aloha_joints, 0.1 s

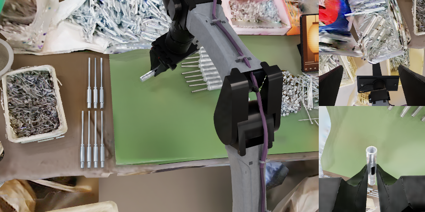R joints 14 139 123 -71 0 69, 449 -165 42, 4 2 -100, -82 -57 -4, 12. L joints 11 86 111 -88 6 9, 272 355 315, 46 -1 -89, 1 -100 1, 87. Camera -1 1 870, 38 -18 -91, -7 -98 17
[0.200, 1.497, 1.935, -1.544, 0.099, 0.164, 1.00, 0.241, 2.434, 2.142, -1.239, -0.006, 1.209, 0.14]

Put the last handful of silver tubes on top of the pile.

[0.200, 1.497, 1.935, -1.544, 0.099, 0.164, 1.00, 0.089, 2.217, 1.889, -1.184, -0.007, 0.991, 0.00]
